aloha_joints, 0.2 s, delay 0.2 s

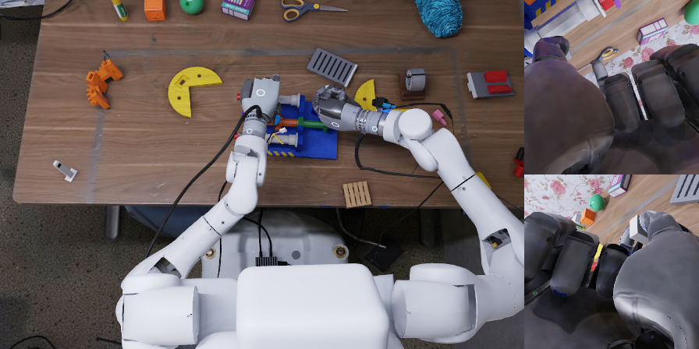R joints -45 -57 -27 -113 -139 21 -32, 566 -132 130, 96 9 -26, 9 -100 -2, 10, tips -52 -159 226, -51 -175 225, -25 -142 130, -7 -151 124, 12 -154 121. L joints 51 21 45 -116 87 37 -24, 553 6 128, 42 -7 -90, 90 17 41, 35, tips -55 143 227, -55 187 228, -20 146 129, -1 148 123, 18 153 118. Camera -14 54 1279, 29 -1 -96, -2 -100 0
[0.887, 0.369, 0.789, -2.027, 1.514, 0.653, -0.423, 0.37, -0.055, 0.143, 0.227, -0.055, 0.187, 0.228, -0.020, 0.146, 0.129, -0.001, 0.148, 0.123, 0.018, 0.153, 0.118, -0.784, -0.996, -0.471, -1.967, -2.429, 0.360, -0.552, 0.10, -0.052, -0.159, 0.226, -0.051, -0.175, 0.225, -0.025, -0.142, 0.130, -0.007, -0.151, 0.124, 0.012, -0.154, 0.121]

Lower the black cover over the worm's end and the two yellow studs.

[0.887, 0.369, 0.789, -2.027, 1.514, 0.653, -0.423, 0.39, -0.054, 0.144, 0.227, -0.055, 0.187, 0.227, -0.020, 0.146, 0.129, -0.001, 0.148, 0.123, 0.018, 0.153, 0.118, -0.787, -0.984, -0.489, -1.942, -2.449, 0.336, -0.559, 0.00, -0.052, -0.158, 0.226, -0.051, -0.175, 0.225, -0.025, -0.142, 0.130, -0.007, -0.150, 0.124, 0.012, -0.154, 0.121]
